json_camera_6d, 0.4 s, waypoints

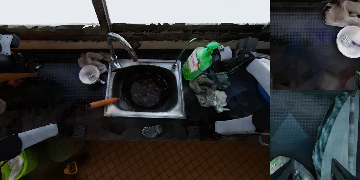R 491 -142 696, 9 -10 99, 97 -22 -11, 45. L -442 -106 481, 0 -17 99, 100 -2 -1, 98. Camera 725, -1 -30 -95
{"right": {"position": [0.491, -0.142, 0.696], "rotation": [-0.231, -0.970, -0.079, 0.969, -0.222, -0.110], "gripper": 0.045}, "left": {"position": [-0.442, -0.106, 0.481], "rotation": [-0.023, -0.985, -0.171, 1.000, -0.022, -0.007], "gripper": 0.098}}

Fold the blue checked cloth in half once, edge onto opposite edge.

{"right": {"position": [0.498, -0.148, 0.647], "rotation": [-0.138, -0.989, -0.053, 0.974, -0.146, 0.175], "gripper": 0.070}, "left": {"position": [-0.442, -0.106, 0.481], "rotation": [-0.023, -0.985, -0.171, 1.000, -0.022, -0.007], "gripper": 0.098}}
